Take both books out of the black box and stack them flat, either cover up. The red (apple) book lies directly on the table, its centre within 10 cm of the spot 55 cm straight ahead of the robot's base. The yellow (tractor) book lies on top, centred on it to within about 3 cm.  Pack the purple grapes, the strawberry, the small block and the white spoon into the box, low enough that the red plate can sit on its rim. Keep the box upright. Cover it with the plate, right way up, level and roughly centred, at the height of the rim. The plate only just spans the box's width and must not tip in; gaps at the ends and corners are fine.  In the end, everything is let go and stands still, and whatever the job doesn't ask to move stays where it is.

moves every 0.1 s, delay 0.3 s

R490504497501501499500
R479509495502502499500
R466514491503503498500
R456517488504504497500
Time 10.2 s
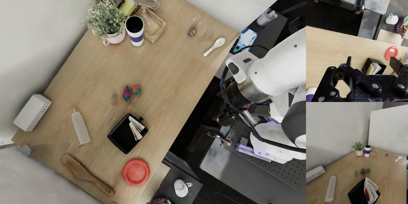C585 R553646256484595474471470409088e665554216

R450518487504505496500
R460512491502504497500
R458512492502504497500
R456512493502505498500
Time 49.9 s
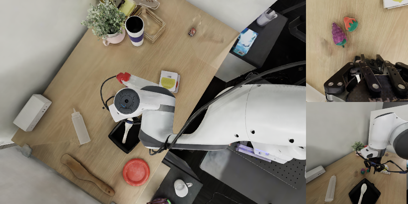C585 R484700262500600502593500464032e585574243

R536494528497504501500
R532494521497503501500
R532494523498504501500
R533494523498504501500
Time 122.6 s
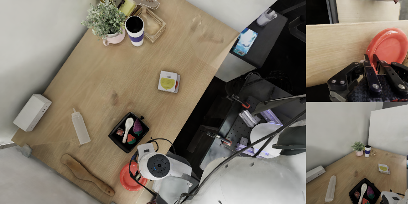C585 R484715186478593471446464424016e579576222

R499477540501490500490
R496490547501488500490
R494497548501486501490
R490500547501485501490
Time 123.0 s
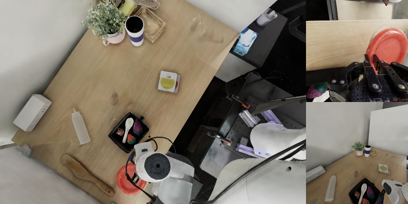C585 R484701190479593470448463423016e586569223

R489500535501487501490
R486501535500487501490
R484502537500486501490
R482504542500485502490
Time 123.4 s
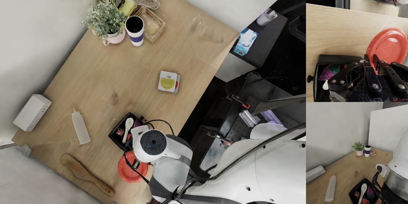C585 R484698205483593468456464418016e588568229

R483506537501487502490
R482507539501487501490
R482508540501486501490
R481507545500485501490
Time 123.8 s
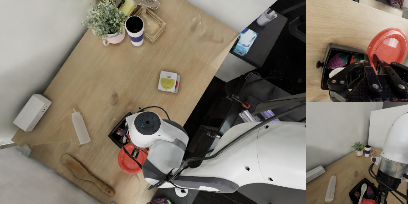C585 R482696216486593466465463414016e588568233

R482508539500488501490
R480513541500487501490
R479517539501487501490
R479519537501487501490
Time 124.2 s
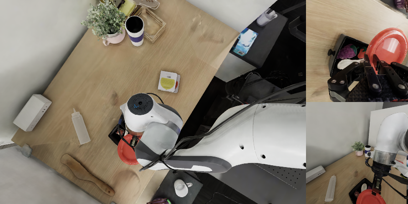C585 R481696227489593464475462411016e586571238

R481517527501490501490
R482521520501493501490
R482524514501495501490
R483525511502496501490
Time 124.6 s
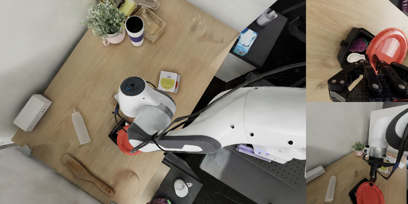C585 R478698238493592462484462409016e583575243

R484525511502496501490
R486521510502497501490
R486519510502497501490
R487518509502497501490
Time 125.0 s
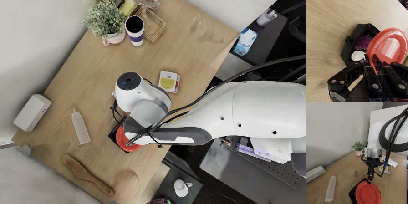C585 R476702240494592461486461409016e580579246

R487518508502497501490
R488518508502497501490
R489517508503497501490
R489515507503497501490
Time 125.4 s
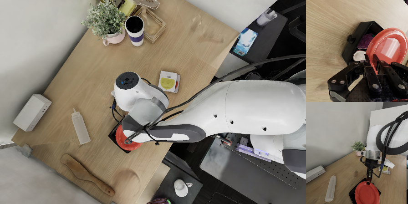C585 R475705241494592461487460409016e579582247

R490514507503498501490
R490513507503498501490
R490512507503498501490
R490512507503498501490
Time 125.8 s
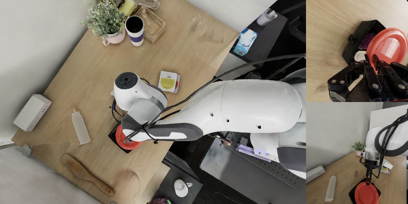C585 R474707241494592461487460409016e578583247

R490511507503498501490
R491511507503498501490
R491511507503498501490
R491511507503498501490
R491511506503498501490
R491511506503498501490
R491510505502498501490
R492508505502498501490
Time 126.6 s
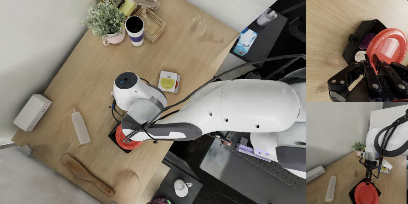C585 R474707241494592461487460409016e577584247

R493507504502498501490
R494506504502498501490
R494506504502498501490
R494506504502498501490
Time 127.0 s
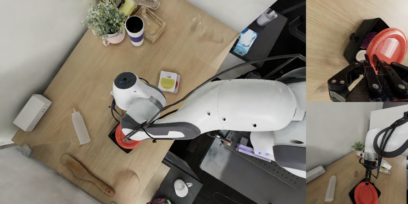C585 R473708242495592461487461409016e577585248

R494506504502498501490
R494506504
R495507503
R495506503
R496505502
R496503502
R497502501
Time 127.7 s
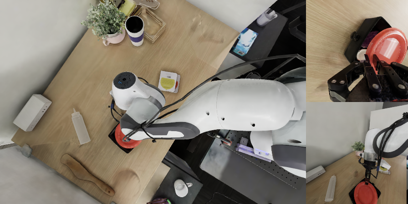C585 R473709242495592462488461409016e576585248

R497502501
R498502501
R498502501
R498502501
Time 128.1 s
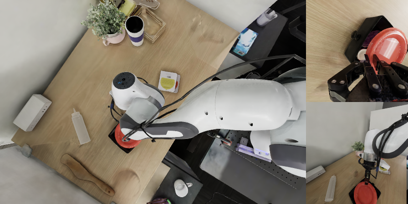C585 R472709242495592462489461408016e576586248

R498503502500500501490
R498503502498500501490
R498503502
R497502502
R498501501
R498500501
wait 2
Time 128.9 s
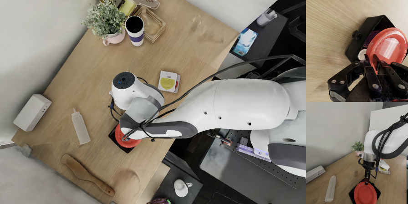C585 R472710243495592462489461408016e575587248

R499499500498501500514
R499499500498501500511
R499499500498501500511
hold
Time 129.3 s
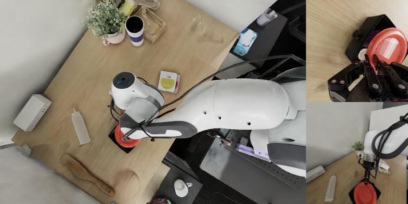C585 R472710243495592462489461408016e575587248

hold
hold
R500499498
R500499497
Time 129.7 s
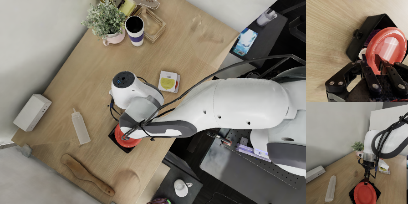C585 R471710244494592462489461408027e575587248

R500499497
R500499497
R500499497
R500489498
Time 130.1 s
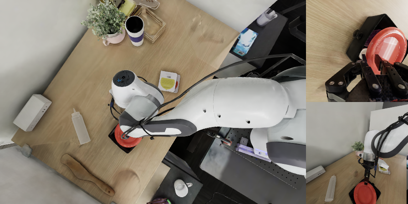C585 R472710244494592461488461409027e575587249

R500478498
R500465502500500500507
R502455505500500500507
R504451507501500500513
R506451508501501500508
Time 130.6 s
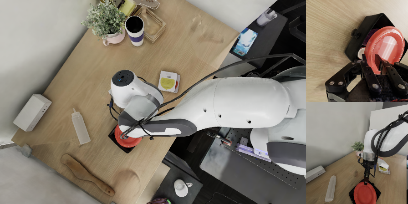C585 R471708243494591460489460409028e576587249

R507460507501501499509
R508469505
R507482502
R506491501
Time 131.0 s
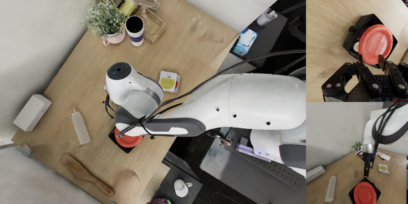C585 R470696245494591460491459409042e579582248

R505496500
R505497500
R505497500
R505497500
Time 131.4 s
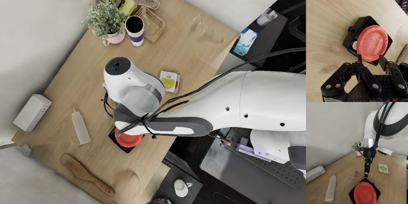C585 R471690246494591460491459409045e581580248

R505497500
R505497500
R505497500
R505497500
R505497500
R505498500
R504499500
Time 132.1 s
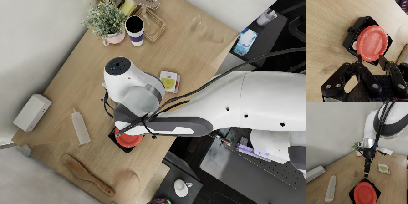C585 R471690246494591460490459409045e581580248

R503500500
R502501501
R501502501
R500502502
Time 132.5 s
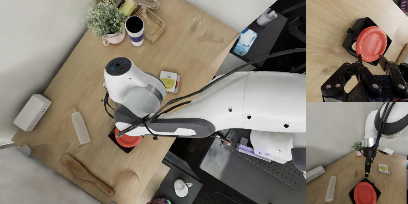C585 R472689246494591460489459409045e582579247

R499502502
R499501502
R499501502
R499501502
R499502502
R499502502
R499502502
R499502502
R499502502
R499502502
R499502502
R499502501
R499502501
R499502501
R499502501
R499502501
R499501501
R498501501
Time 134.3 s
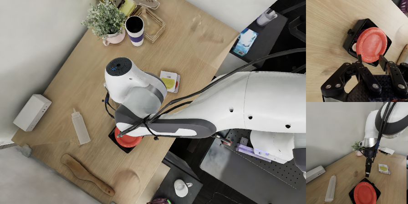C585 R472689246495592460489460409045e582578247

done
